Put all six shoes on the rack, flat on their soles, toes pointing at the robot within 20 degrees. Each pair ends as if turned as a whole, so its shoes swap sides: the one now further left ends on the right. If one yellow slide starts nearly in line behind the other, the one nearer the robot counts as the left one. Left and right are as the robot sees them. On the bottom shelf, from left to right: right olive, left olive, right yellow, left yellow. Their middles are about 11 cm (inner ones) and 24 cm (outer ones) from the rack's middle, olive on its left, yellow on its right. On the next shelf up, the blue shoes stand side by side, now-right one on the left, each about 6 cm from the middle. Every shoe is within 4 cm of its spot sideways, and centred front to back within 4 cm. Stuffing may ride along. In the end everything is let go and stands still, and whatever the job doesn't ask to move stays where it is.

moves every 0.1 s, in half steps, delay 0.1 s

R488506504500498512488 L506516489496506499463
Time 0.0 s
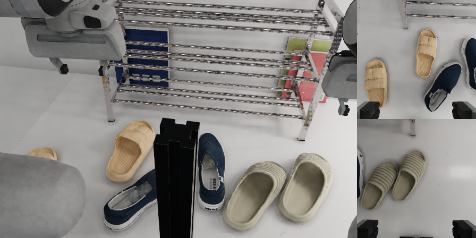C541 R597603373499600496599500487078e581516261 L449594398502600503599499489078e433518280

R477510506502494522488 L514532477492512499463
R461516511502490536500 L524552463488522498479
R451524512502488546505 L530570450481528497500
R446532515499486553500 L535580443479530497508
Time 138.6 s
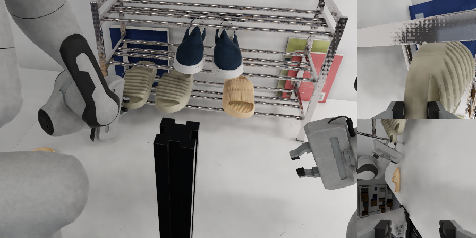C541 R568638371411545505545589497051e592512311 L460656451556537574522407530022e436528368

R504498499 L505518517
L505512515
R501504504 L505510515498504502516
R501506504 L505510515498504502516
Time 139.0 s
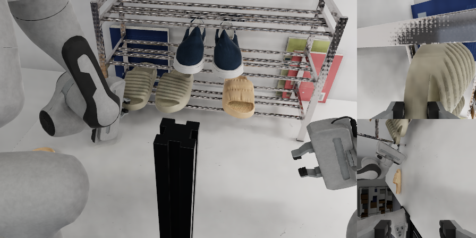C541 R568637370411545507545589497051e591511308 L460656452556537574522407530023e436529369

R501506504 L504512513498504502515
R501506504 L501512508
R501506504 L498514502
R501506504 L498510498
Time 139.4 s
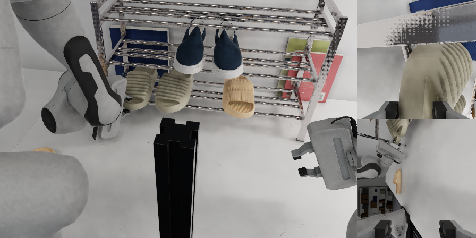C541 R568637370411545507545589497051e591511308 L461657453557538573523407529036e437530370

R501506504 L498508498
R501506504 L497508496
R501506504 L497508496
R501506504 L487498482
R501506504 L475490470
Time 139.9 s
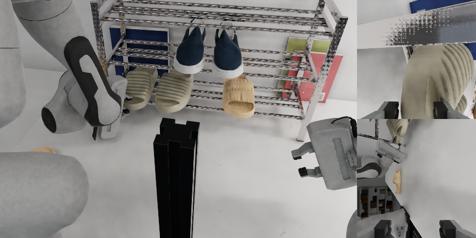C541 R569637370411546507545589497051e591511309 L461657453558538572524407530037e437530370

R499504504 L461480450494504501540
R498504502 L456466432492508501540
L452456421487516504527
L451444413483520505505
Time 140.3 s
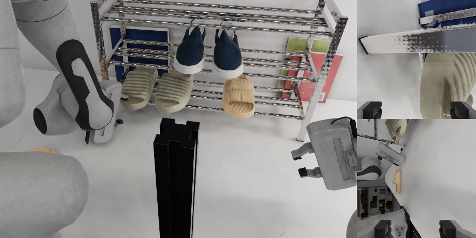C541 R569638371411545507545589497051e592512310 L455660447560544566527410535079e435529369

L450438409479524508500
L452438407479526508500
L456442406477528510500
L459448403477528510500
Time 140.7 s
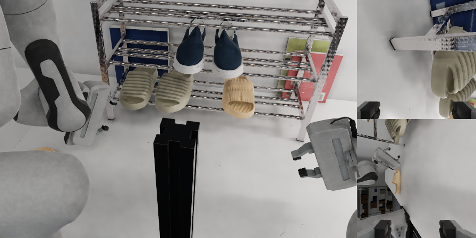C541 R569638371411545506545589497051e592512310 L447657437567556549538418542077e433524362

L461452403477528510500
L463456403477528510500
L463458401480528512500
L463460401480528512500
